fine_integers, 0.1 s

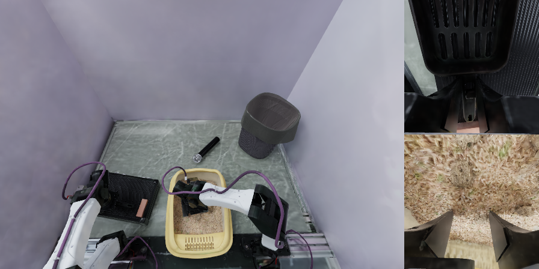R 140 9 31, 13 9 -99, 19 -98 -7, 61. L 173 379 82, 18 38 -91, 98 -17 12, 22. Camera -50 -2 858, 63 -4 -78, -3 -100 3
13988,873,3144,-30397,-2805,-2052,6109,17312,37863,8167,-22030,-18916,-5824,2235

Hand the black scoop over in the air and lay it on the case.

13130,-1014,2956,-31234,-2903,-1281,6086,17311,37862,8236,-22030,-18919,-5830,4550
